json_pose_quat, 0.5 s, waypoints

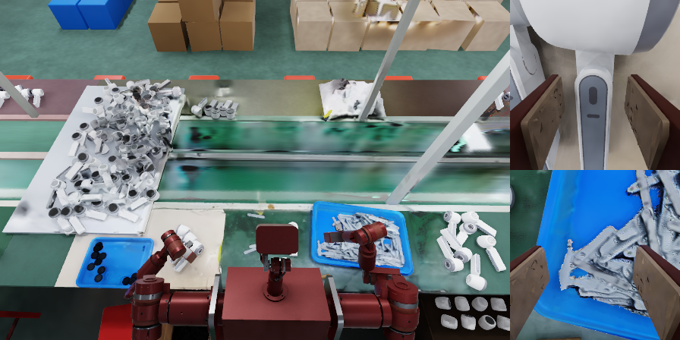R 349 -308 148, 37 7 -93, 10 -99 -3, 51. L 284 396 53, 5 -4 -100, -60 -80 0, 36. Camera -115 45 1363, 57 2 -82, 1 -100 -1
{"right": {"position": [0.349, -0.308, 0.148], "rotation": [0.024, -0.980, -0.048, -0.190], "gripper": 0.051}, "left": {"position": [0.284, 0.396, 0.053], "rotation": [0.012, 0.948, -0.316, 0.028], "gripper": 0.036}}

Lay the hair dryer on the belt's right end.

{"right": {"position": [0.350, -0.313, 0.148], "rotation": [0.023, -0.981, -0.045, -0.189], "gripper": 0.049}, "left": {"position": [0.283, 0.397, 0.032], "rotation": [0.009, 0.948, -0.316, 0.026], "gripper": 0.000}}
